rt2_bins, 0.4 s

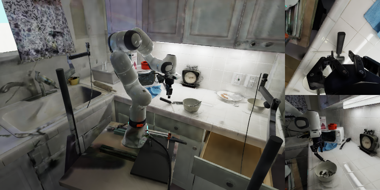R 333 -160 81, 1 -1 -100, 93 36 0, 56. Camera -877 -304 676, 86 26 -44, 29 -96 0

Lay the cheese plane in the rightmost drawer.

0 126 133 93 129 128 123 93
